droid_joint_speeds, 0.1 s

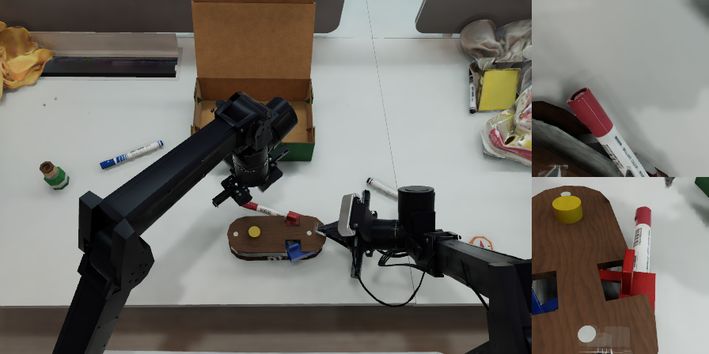R joints 6 94 34 10 -61 -50, 291 -116 64, 20 90 -39, 98 -21 2, 0. L joints -40 132 127 -83 -1 -80, 351 14 93, 0 -2 -100, 65 -76 1, 21. Camera -2 -2 848, 46 -1 -89, 1 -100 1

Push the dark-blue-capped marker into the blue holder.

[0.00, 0.02, 0.01, -0.01, -0.01, -0.03, 1.00, -0.01, 0.06, 0.06, -0.03, -0.01, 1.67, 0.76]
